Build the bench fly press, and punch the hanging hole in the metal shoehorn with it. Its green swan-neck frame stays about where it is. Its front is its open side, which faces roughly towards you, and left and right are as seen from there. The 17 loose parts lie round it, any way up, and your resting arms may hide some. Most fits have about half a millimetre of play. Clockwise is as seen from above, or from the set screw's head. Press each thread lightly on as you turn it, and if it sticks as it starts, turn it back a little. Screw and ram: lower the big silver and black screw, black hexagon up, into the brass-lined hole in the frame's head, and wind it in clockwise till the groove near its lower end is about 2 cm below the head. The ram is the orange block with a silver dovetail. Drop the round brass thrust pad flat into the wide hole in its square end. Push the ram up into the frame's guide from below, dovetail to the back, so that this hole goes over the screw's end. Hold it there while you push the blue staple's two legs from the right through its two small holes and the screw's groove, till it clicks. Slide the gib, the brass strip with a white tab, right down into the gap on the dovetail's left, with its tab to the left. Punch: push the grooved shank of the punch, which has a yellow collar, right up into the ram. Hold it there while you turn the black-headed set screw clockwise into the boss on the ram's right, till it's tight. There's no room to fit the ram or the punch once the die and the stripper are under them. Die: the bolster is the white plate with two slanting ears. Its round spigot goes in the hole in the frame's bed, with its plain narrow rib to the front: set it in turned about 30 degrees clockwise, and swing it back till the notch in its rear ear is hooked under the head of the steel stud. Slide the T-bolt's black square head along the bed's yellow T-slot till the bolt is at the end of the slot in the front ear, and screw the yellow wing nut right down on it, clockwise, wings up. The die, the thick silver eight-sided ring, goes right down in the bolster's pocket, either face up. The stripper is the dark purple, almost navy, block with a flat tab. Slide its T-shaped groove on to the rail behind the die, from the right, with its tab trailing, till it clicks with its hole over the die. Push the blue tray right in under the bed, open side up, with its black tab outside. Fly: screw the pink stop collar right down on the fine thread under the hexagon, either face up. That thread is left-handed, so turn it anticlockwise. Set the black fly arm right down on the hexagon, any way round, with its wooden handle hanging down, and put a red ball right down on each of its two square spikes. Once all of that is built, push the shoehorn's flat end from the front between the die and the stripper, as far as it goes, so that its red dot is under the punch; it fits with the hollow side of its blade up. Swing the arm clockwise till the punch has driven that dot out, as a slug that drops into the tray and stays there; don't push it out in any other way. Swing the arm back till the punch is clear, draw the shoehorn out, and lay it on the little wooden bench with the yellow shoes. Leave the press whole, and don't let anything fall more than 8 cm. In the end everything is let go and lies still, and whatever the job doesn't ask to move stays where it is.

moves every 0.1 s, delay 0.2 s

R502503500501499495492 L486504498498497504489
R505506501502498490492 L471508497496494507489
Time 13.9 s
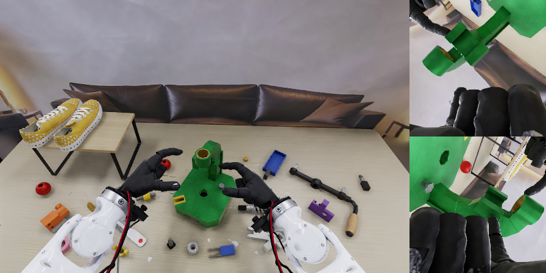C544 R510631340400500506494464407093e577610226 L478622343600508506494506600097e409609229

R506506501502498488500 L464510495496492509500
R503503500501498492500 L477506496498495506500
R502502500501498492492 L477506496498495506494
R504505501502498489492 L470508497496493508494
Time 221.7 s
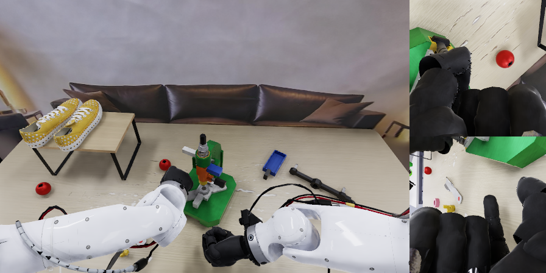C544 R502656317479571568595499530030e602573271 L474655348494600505501495600000e404589277

L500500498500500500507
L500501496500501500508
L501500495500501499506
L502501495500501500517
L501501497500500500515
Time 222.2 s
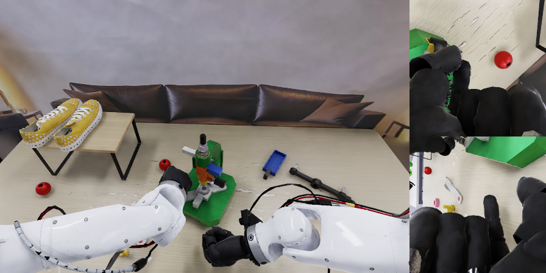C544 R502656317479571568595499530030e602573271 L473654348494600505501495600002e404588277

L501501498500500500507
L501501498
L501501498
L500501498
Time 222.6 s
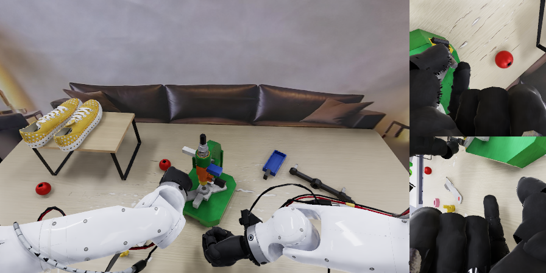C544 R502656317479571568595499530030e602573271 L474654348494600506501494600016e403589277

L500501498
L500501498
L500501498499498500500
L500502498498496500500
L501501499498495500500
L501500501498495500500
L501499502499495500500
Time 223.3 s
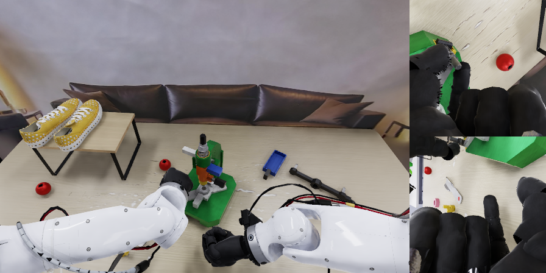C544 R502656317479571568595499530030e602573271 L474655347494600504498496600016e404589277

L501500502499495500500e508507498
L501500502499495500500e508509497
L501502499498494500500
L500501500499496500500
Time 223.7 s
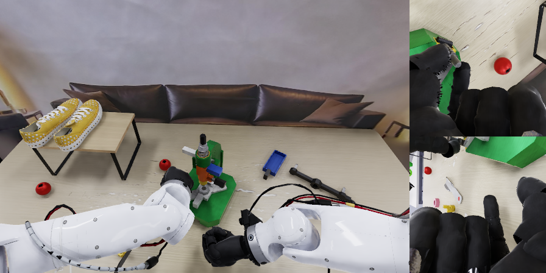C544 R502656317479571568595499530030e602573271 L474655347493600502490498600016e407590278

hold
L499501501
L499502500
L499503500
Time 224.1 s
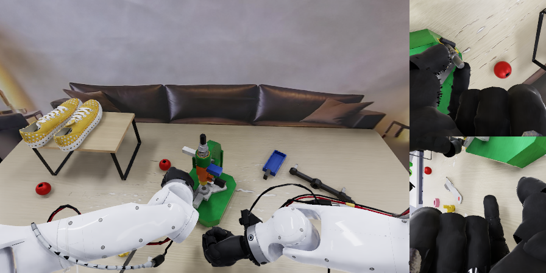C544 R502656317479571568595499530030e602573271 L475655347493600500486499599016e409592277

L499503500
L500502500e501506494
Le501506495
L499502499
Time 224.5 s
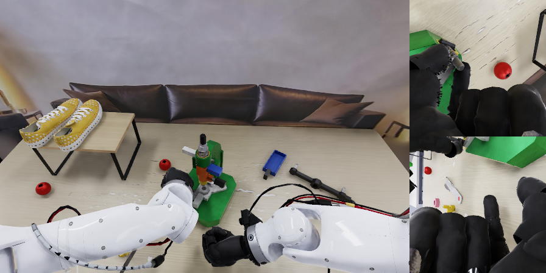C544 R502656317479571568595499530030e602573271 L474656347493600500486499599016e409592277

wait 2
L498501499
L497500499
L497500499
L497500499
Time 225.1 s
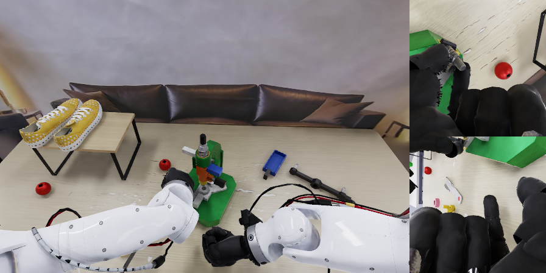C544 R502656317479571568595499530030e602573271 L475656347494600500486499599016e410593276

L498500499
Le498503495
Le499503496
hold
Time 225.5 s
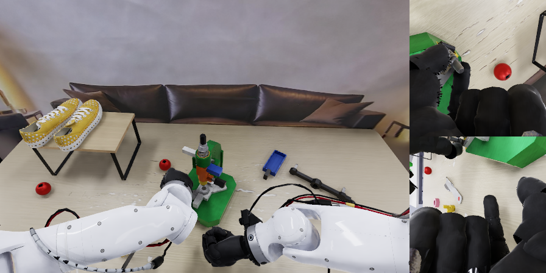C544 R502656317479571568595499530030e602573271 L474656347493600500486499599016e409593276

hold
hold
L501499499500500499481
L500500499500500499481
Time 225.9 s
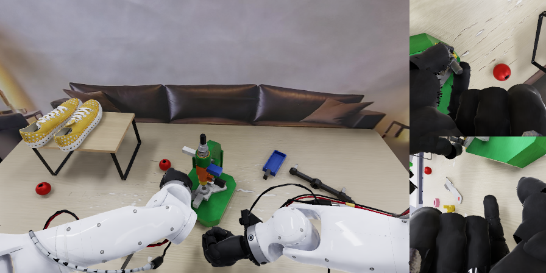C544 R502656317479571568595499530030e602573271 L473656347493600500486499599016e409594275

L500500500500500500492
L500500500500500500492
L500500500500500500492
hold
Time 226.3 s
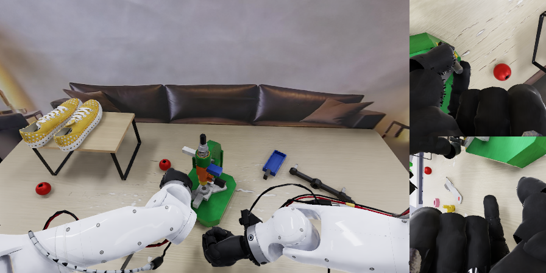C544 R502656317479571568595499530030e602573271 L474656347494600500486499599011e409594275

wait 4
L501500501501500499493
L502500501
L502500501501501499493
L502500501500501498493
L502500501
L500500500
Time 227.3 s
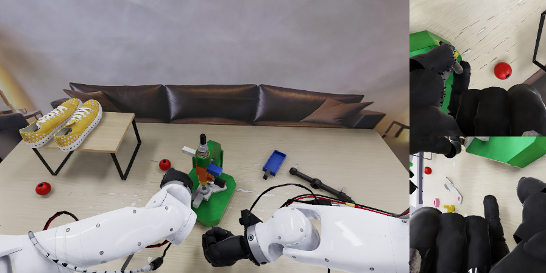C544 R502656317479571568595499530030e602573271 L474656347495600501486498599010e409594274

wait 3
L501500500
L502500501
L503500501
L503500501
L503500501
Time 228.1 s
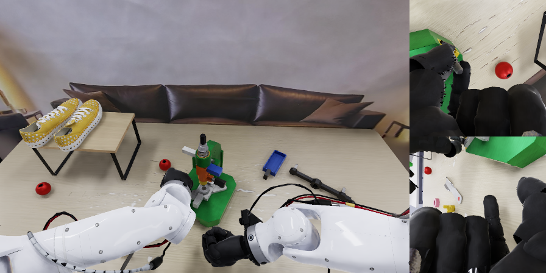C544 R502656317479571568595499530030e602573271 L475656347496600501487499599010e409594274

L503500501
L504500501e504505496
L504500501500500499493e504506495
L503500501
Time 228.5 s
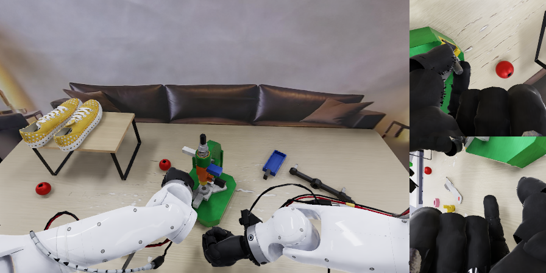C544 R502656317479571568595499530030e602573271 L475656348496600501487499599010e410595274

L503500501
L504500501
L504500501
L503500501
